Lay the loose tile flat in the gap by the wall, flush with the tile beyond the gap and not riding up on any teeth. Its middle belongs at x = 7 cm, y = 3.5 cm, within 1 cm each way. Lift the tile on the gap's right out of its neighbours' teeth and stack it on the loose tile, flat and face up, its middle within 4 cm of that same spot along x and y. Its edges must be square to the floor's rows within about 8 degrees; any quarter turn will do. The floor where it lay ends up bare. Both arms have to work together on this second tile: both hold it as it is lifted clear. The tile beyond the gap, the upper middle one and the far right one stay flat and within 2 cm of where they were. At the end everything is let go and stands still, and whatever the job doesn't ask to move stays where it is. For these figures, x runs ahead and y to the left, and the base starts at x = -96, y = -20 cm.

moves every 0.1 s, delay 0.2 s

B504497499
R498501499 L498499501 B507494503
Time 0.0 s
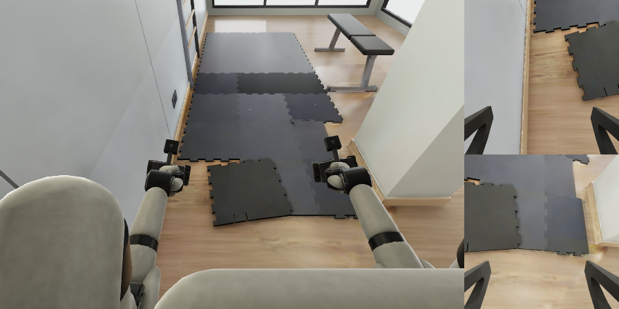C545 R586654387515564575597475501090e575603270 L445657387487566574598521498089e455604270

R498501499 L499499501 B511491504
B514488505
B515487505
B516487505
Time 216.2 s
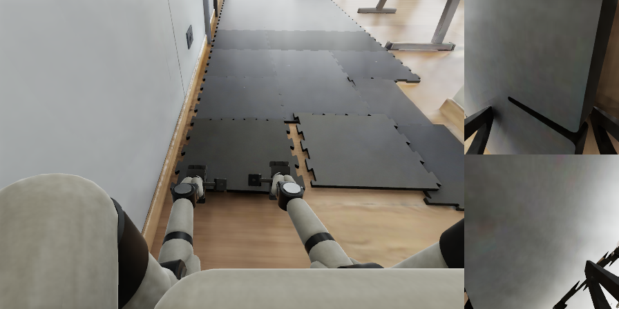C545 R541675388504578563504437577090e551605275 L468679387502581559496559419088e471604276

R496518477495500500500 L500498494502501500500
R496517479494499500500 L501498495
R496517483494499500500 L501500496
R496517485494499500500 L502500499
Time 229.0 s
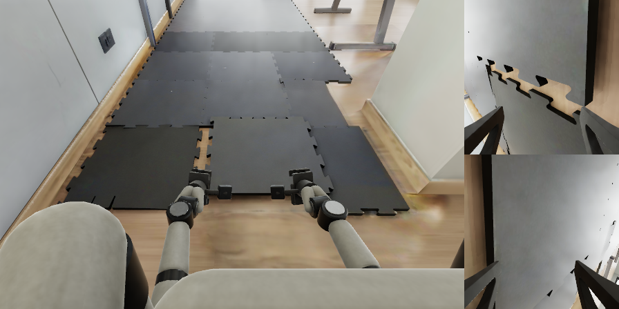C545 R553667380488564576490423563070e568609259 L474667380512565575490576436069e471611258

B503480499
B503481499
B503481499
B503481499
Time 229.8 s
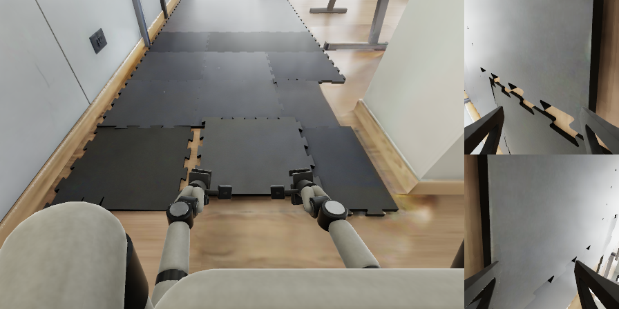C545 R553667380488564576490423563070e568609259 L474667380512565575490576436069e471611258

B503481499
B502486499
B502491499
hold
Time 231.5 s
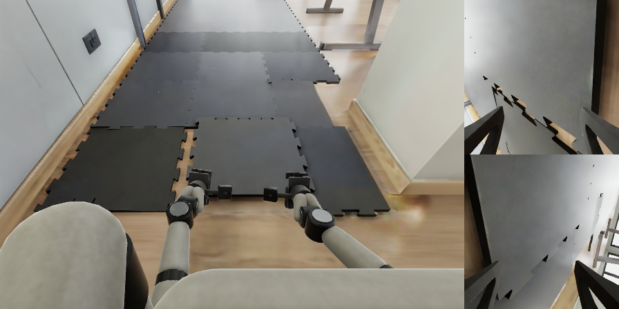C545 R551662374498555584500416555070e582602260 L474667380512565575490576436069e471611258

R499497500
R498498500
R498499500
R498499499
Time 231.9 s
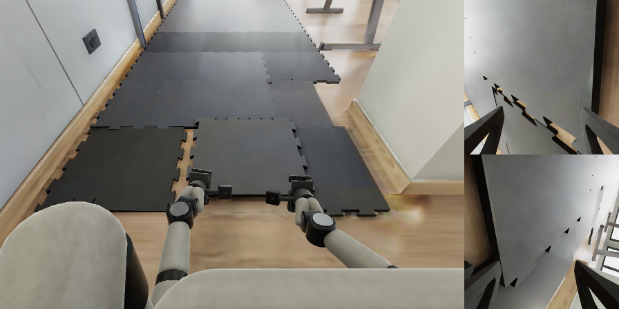C545 R552662373500554584500416554070e584601260 L474667380512565575490576436069e471611258

R497499499
R498499499
hold
hold
L502498501501500499500e498499501
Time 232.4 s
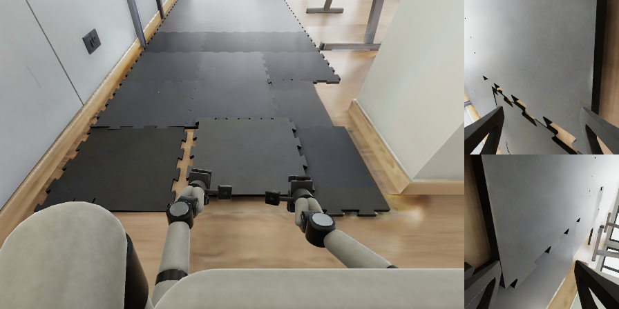C545 R552662373500554584500416554070e584601260 L475667380512565575489576436069e470611258

L508495505503500498500e494498502
L517492509505499496500e488497505
L522491510506498495500e482495508
L520493508506497496500e478493510
L514501500504495497500e475491510
L507509492501494499500e474490509
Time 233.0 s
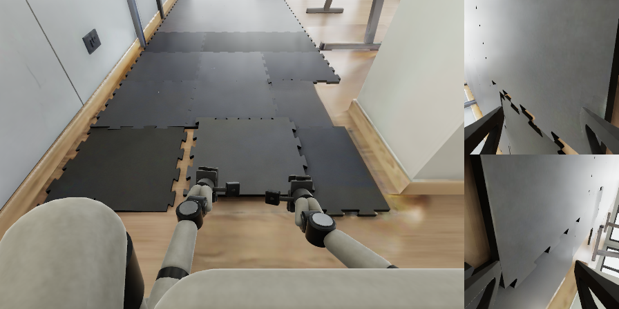C545 R552662373500554584500416554070e584601260 L484664383514558580496581442069e465609260

L498516485499494502500e474489509
L488519482498494504500e476488508
L483520480497494505500e479489507
L481516483498495506500e483490506
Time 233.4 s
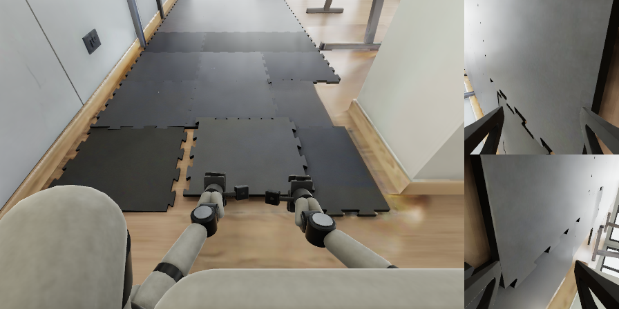C545 R552662373500554584500416554070e584601260 L485670377506559581501581441069e455605264

L486509489499497504500e490493504
L492502497e495497502
L497499500
hold
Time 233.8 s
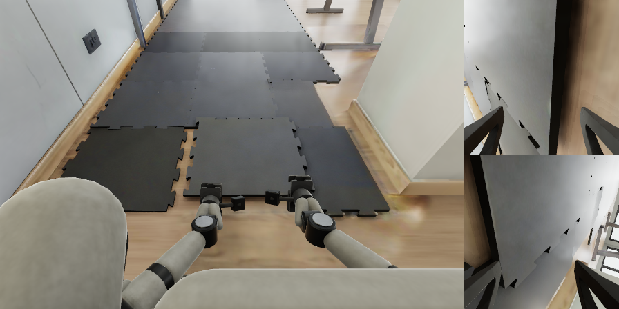C545 R552662373500554584500416554070e584601260 L481674373501561580500580439069e451603265

hold
hold
R498499500499499500505 L500508500500499500483
R496499500499499500505 L500516499500499501483
R496499500 L501515501502499500491
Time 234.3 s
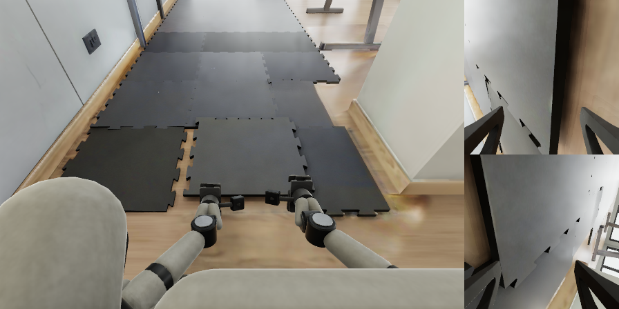C545 R551662372500554584500416554071e584601260 L480675373500560580499580440062e452603265

R498499501 L503506505505500499500
L499504507506500500500
L500505506506500500500
L501502508504500500500
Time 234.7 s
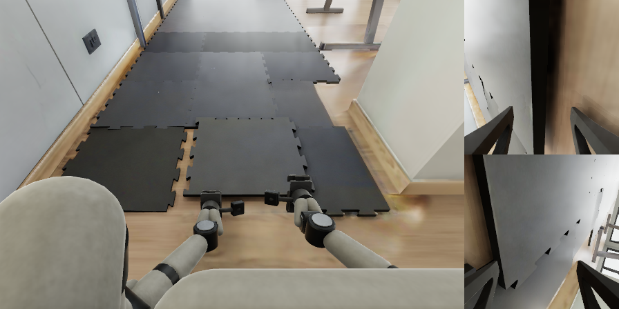C545 R551662372499554584499416554074e584601260 L481681373499557582500582443051e456604267

L502498511
L501498512
L500498512501500500500
L500499511
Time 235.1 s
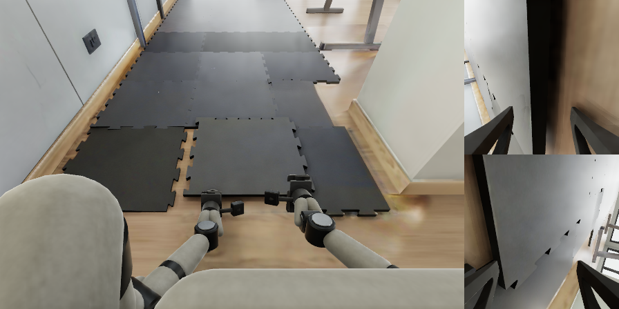C545 R551662372499554584499416554074e584601260 L481681376499554584500584446051e459604271

L500498511502500500500
L500499511
L500499511502500500500
L501497509e509500504
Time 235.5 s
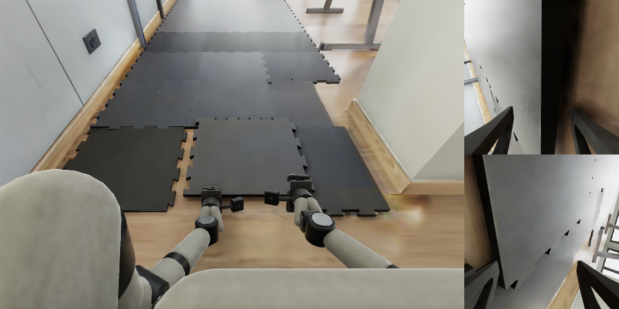C545 R551662372499554584499416554074e584601260 L481681380499552585500585448051e462603274

L501495507e506502498
L502493506501500499500
L503494505
L503490505502501500500
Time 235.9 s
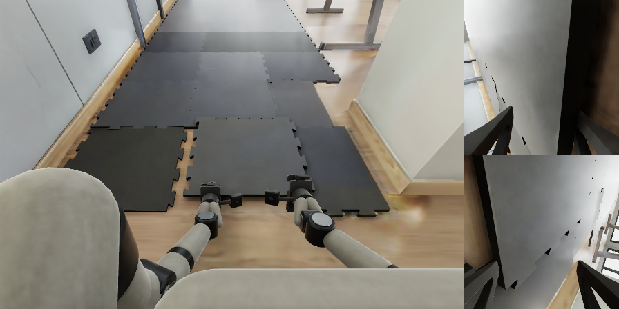C545 R551662372499554584499416554074e584601260 L480680383499551586500586449052e464603276

L503486505503501500500
L501482505505500500500
L501478507506500500500
L500474510506500500500
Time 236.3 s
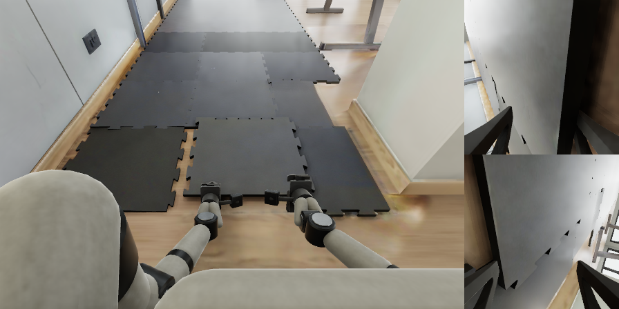C545 R551662372499554584499416554074e584601260 L480679381499550586500586450053e463604273

L501471513507500500500
L501465515509500500500e498503492
L502460515510500500500e498503490
L503457515511501500500
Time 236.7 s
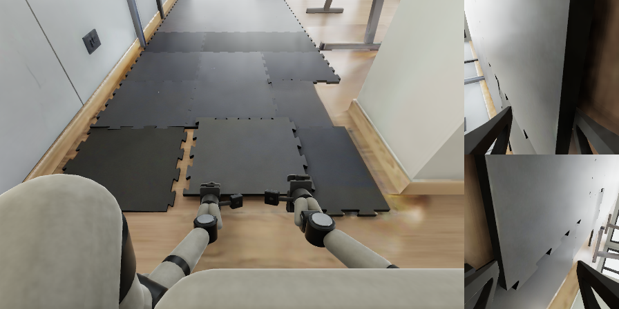C545 R551662372499554584499416554074e584601260 L480676380499549587500587451054e461605270

L503458516511501500500
L502463517510501500500
L503464517510501500500
L503462517510501500500
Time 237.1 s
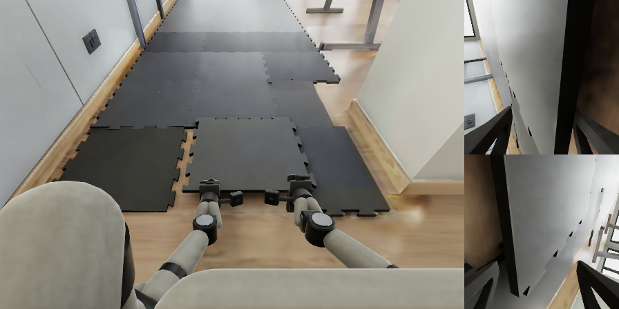C545 R551662372499554584499416554074e584601260 L480671380499544590500590456054e460606266

L503461517510501500500
L503463518510500500500
L503467517509500500500
L504466517509501500500
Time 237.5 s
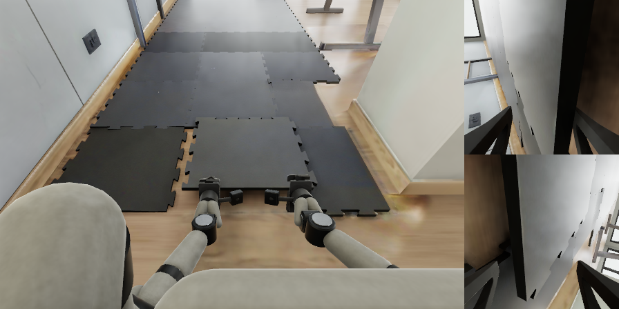C545 R551662372499554584499416554074e584601260 L480667380500542591500591458054e459606264

L504464517510501500500e505501501
L503463518511501500500e505501501
L503465518510500500500
L504466518509500500500
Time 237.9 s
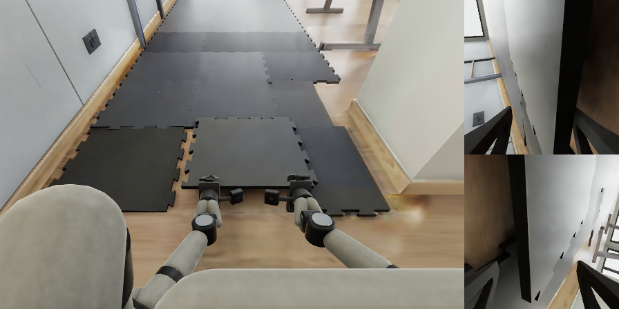C545 R551662372499554584499416554074e584601260 L480665380499540592500592460054e459607263

L503467518509500500500
L504468518509501500500
L504468518509501500500
L504468518509501500500
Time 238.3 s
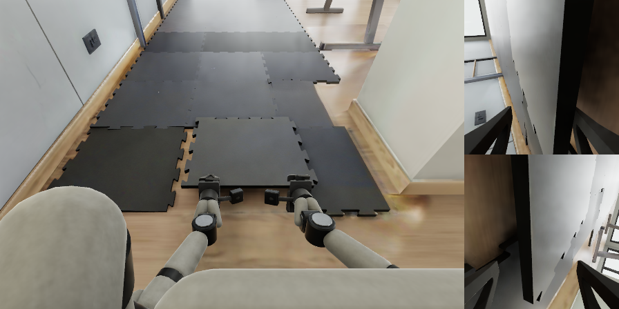C545 R551662372499554584499416554074e584601261 L480665380499539592500592461054e459607263

L504468518509501500500
L504471516508501500500
L506476513506501499500
L506480511505501499500
L506482510505501499500
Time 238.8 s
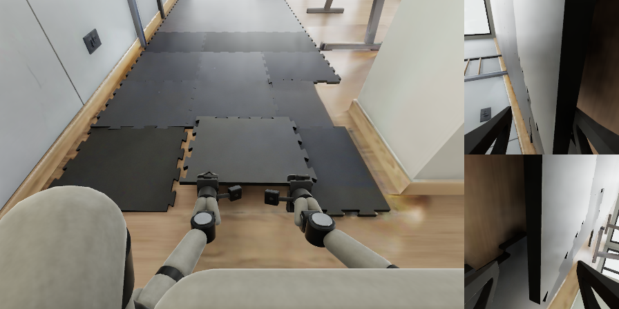C545 R551662372499554584499416554074e584601261 L478662382498536593499593464054e459607263

L506482510505501499500
L507482510505501499500
L507483510504501499500
L507483510504501499500
L506483510504501499500
L506483510504501499500
L506483510504501499500
L506483509504501499500
L506483510504501499500
L506483510504501499500
L500500500500500500500 B500500500
R500500500
L501498501
L502497501
L502498501
L502497501
L502497501
L501497501
L501498501
L501498501
L502495503
L504491505502501500500
R501500499 L504489506
L505487507503501499500
L505486508503501499500
R500499500 L506485509504502499500
R500499500 L507483510504502499500
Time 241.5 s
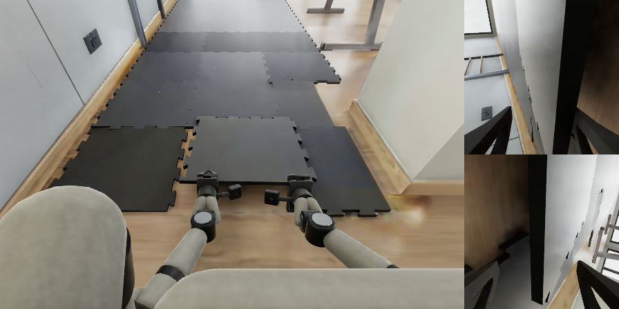C545 R551662372499554584499416554074e584601260 L479661383498535593499594465054e459607263

L508482511504502499500
L507483510504501499500
L507484509504501499500e505500502
L507484509504501499500
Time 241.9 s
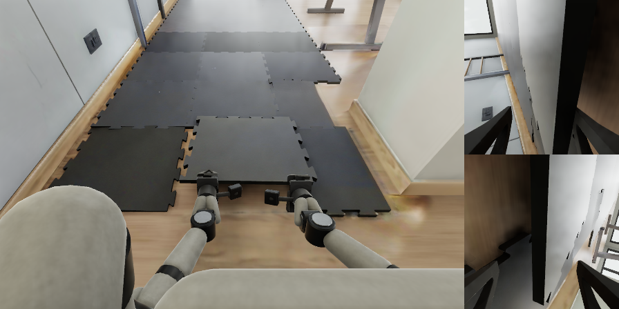C545 R551662372499554584499416554074e584601260 L479661383498535594499594465054e460607263

L508486508503502499500
L507488506502502499500
L507489506502502499500
L507490506
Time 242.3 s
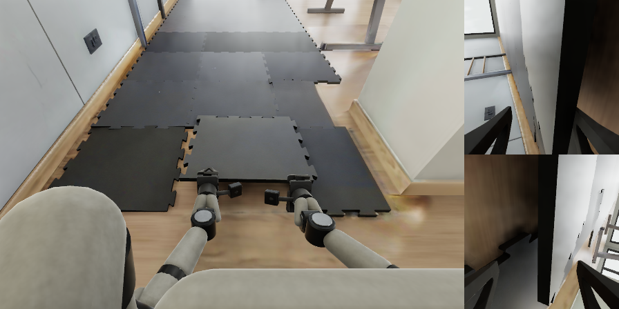C545 R551662372499554584499416554074e584601260 L479659384498534594499594466054e460607263

L506491506
L506491506
L506491506
L506491505
L506491505
L506491505
L506491506
L506491506
L506491505
L506491505
R496499506501502500500 L506491505
R492500512500504500500 L506491506
R493499515503503500500 L506491506
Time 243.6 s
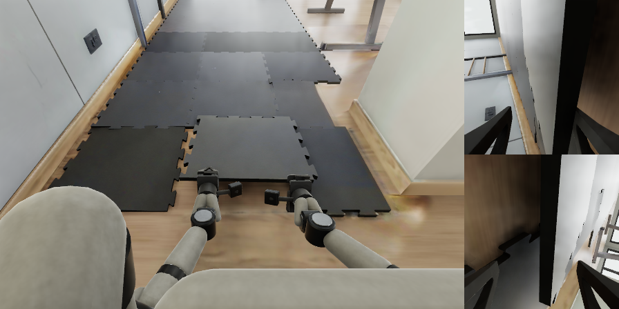C545 R551663373501555584500416555074e582601262 L479659384498533594499594466054e460607263

R495496517506500500500 L506491505
R499499515507500500500 L506491505
R501500514507500500500 L506491506
R500500518507500499500 L506491506
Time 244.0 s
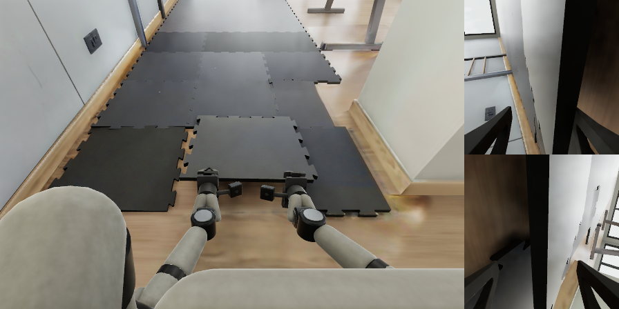C545 R549663378502550586501414550074e578602265 L479659384498533594499594467054e460607263

R497499523508499500500 L506491505
R497498525508499500500 L506491505
R498497522507500500500 L506491506
R497497517506500500500 L506491506
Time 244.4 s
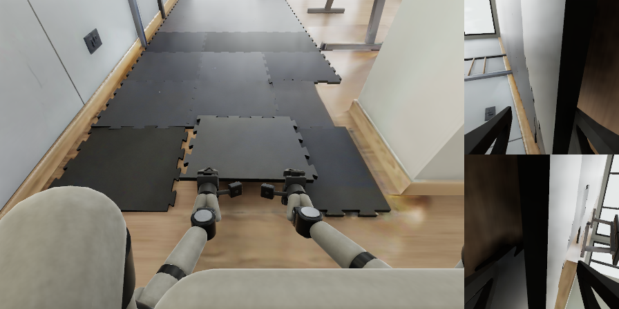C545 R551665385502542591501409542074e572602270 L479659384498533594499594467054e460607263

R496497510504499500500 L506491505
R497498508 L506491506
R499498509503500500500e487501505 L506491506
R499498510504500500500e484500506 L506491505
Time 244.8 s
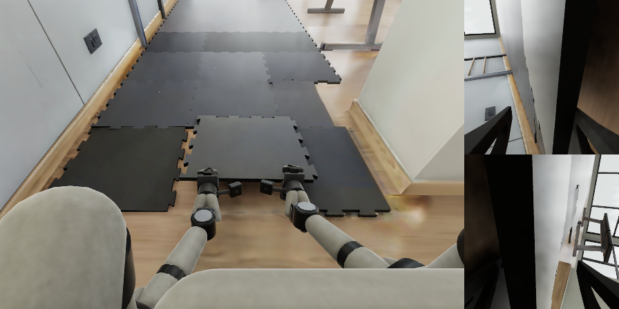C545 R550665390503537593500407537074e566601276 L479659384498533594499594467054e460607263

R496499508503500501500 L506491506
R493502506502499501500 L506491506
R498500508 L506491505
R499495509 L506491506
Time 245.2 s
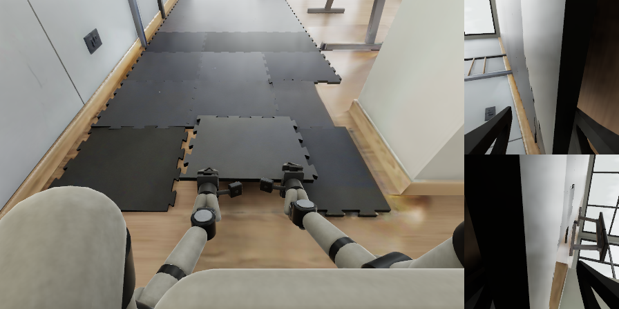C545 R550666392503534594501406534074e563601279 L479659384498533594499594467054e460607263

R497493506e495500502 L506491506
R497496502e496502498 L506491506
L506491505
R497502498 L506491505
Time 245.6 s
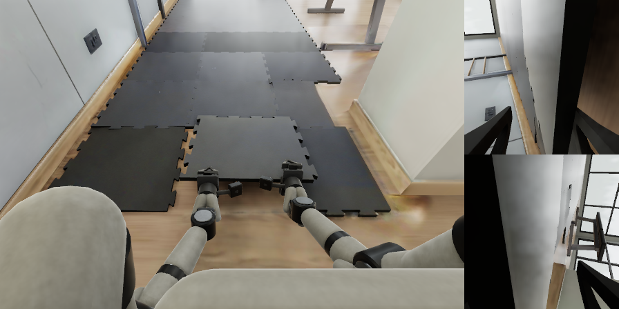C545 R551664395503532595501405532074e561600281 L479659384498533594499594467054e460607263

R498501499 L506491505
L506491505
L506491506
L506491506
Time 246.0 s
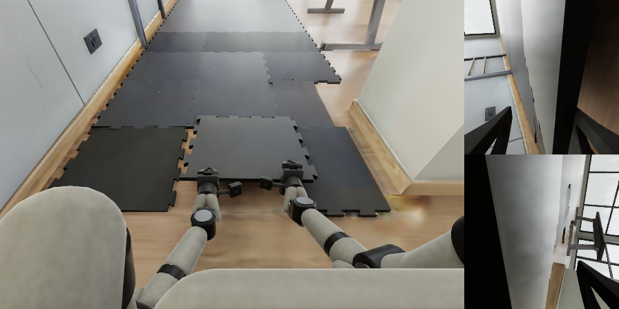C545 R550665394503532595501405532074e561600281 L479659384498533594499594467054e460607263

L506491505
L506491505
L506491506
L506491505
R500500500501500500460 L506491505502501499506
R500500500501500500460 L506491505502501499506
R501499500501500500460 L506491505
R501497501501500500460 L505492505
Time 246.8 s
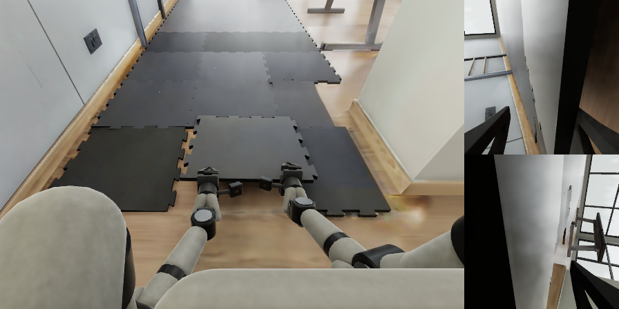C545 R550666394502533594501406533033e560600281 L479658384498533594499594467061e460607263

R501497501501500500475 L505494504
R501499501499500500477 L504497502
R501501500499500500478 L503498501
R500500500499500500478 L503498501
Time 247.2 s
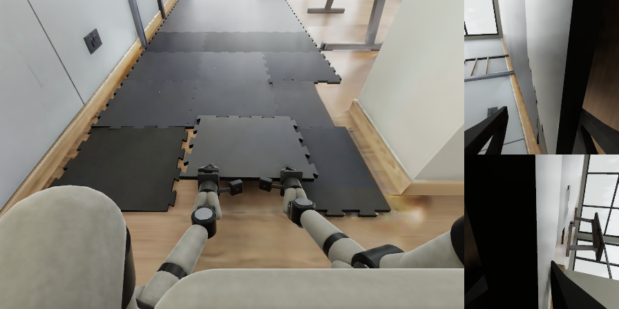C545 R550665394502531595501405531023e560600281 L480657385499532595499595468061e460607264

L503499501
L503499501
L503499501
L503499500
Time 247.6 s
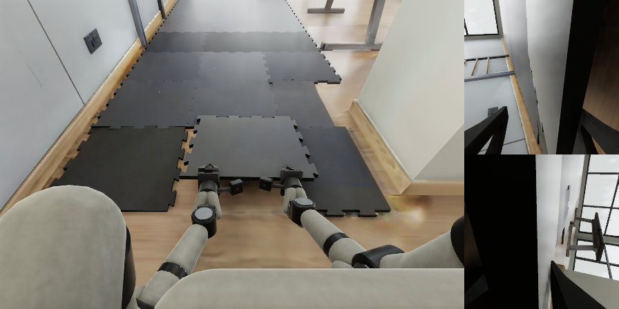C545 R550665394502532595501405532023e560600281 L480657385499532595500595468061e461607264

L503499500
L503500500
L501505500
L500511501499502500500
R498501499 L499516500
L496522497497501500500
L494526494496500500500
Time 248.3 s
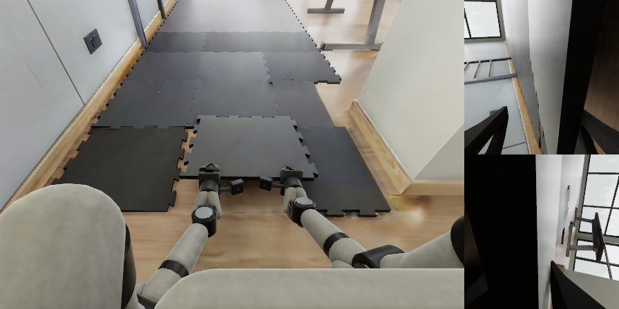C545 R550664394502532595501405532023e560600280 L482657387502530596499596470061e461607266

Re493504495 L491531492494500500500
Re492505494 L491530495494499500500
R502501499 L491528499493498501500e510498509
L492527495493498501500e509500503
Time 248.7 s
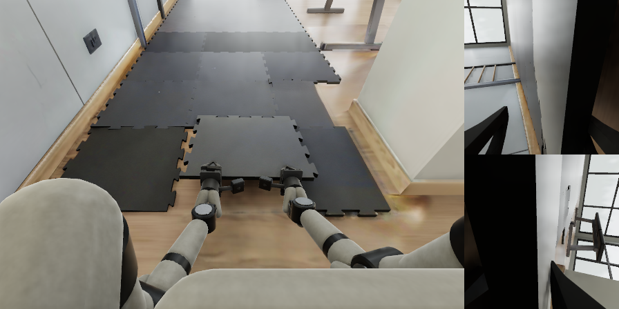C545 R550664394502532595501405532023e559601280 L482658391504527596499596473061e464605271

R502500500 L494527493492499500500
L494527494493499500500
R502500500 L492525495493498500500
Re493503496 L492524492493498501500
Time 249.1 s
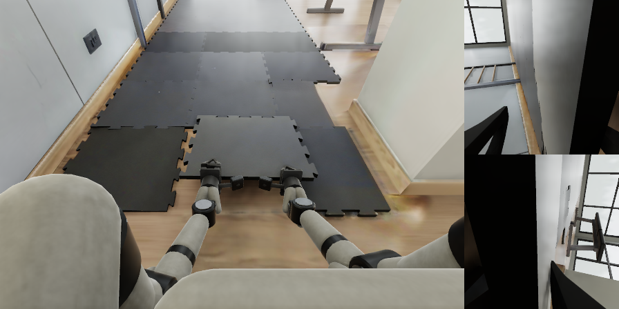C545 R550665394502532595501405532023e558602279 L482659394504527596499596473061e466604275

Re493503496 L493525491493499501500
L492524493493499501500
L492523495494498500500e509498505
R499498501 L492523495494498500500e510498505
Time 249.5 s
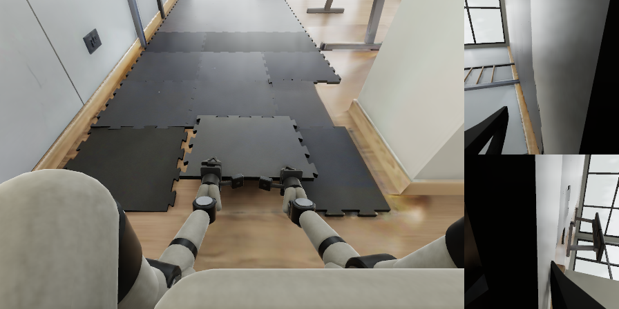C545 R550665394502532595501405532023e557602279 L482659396505528596499596472061e468603278

L494522492494498500500
L495522489494499500500
L494522488494499500500
L494522487494499500500
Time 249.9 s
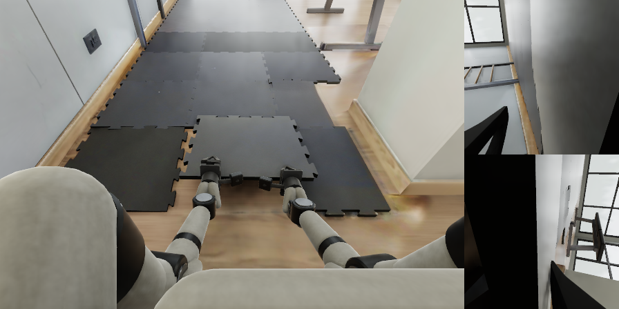C545 R550665394502532595501405532023e557602278 L482660398504528596499596472061e470602280

R502500499 L494522487494498501500
L494522487494498501500
L495521488494499500500
L496516490496499500500
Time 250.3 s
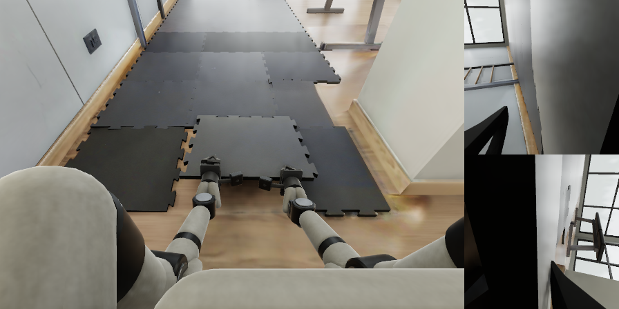C545 R550665394502532595501405532023e557602278 L482660398504528596499596472061e470602280

L496512493497499500500
L497508495
L498503498
hold
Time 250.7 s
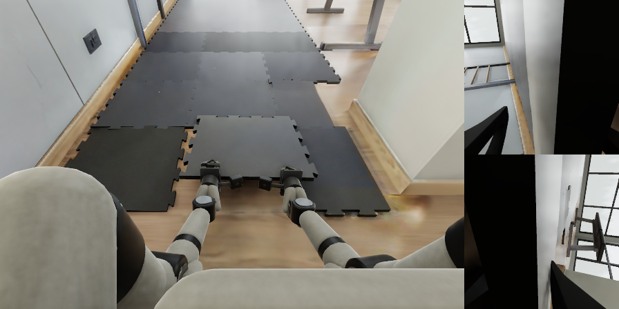C545 R550665394502532595501405532023e557602278 L481664396504531595499595469061e470602280

hold
L500499500500500500460
L500499500500500500460
L500500500499500500460
